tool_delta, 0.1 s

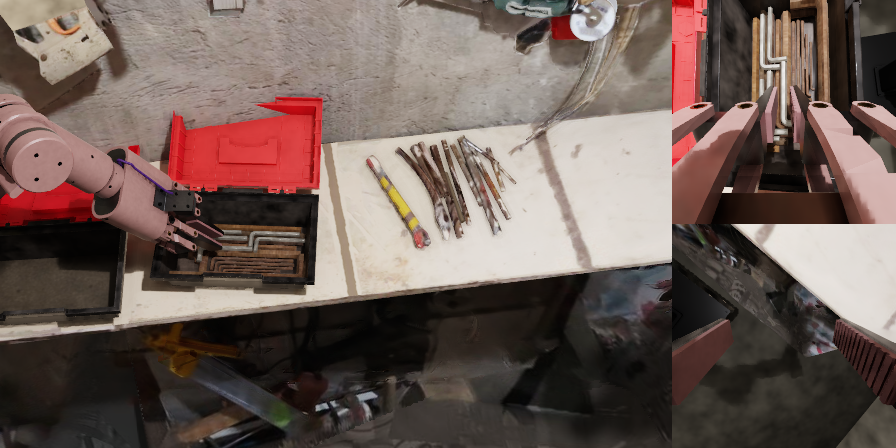R 452 759 384, 0 97 26, 72 -18 67, 81. L -168 849 481, 47 88 11, -3 14 -99, 11. Camera 905, 0 86 51, 100 0 0

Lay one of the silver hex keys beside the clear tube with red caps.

R500500500 L500500502500500500499
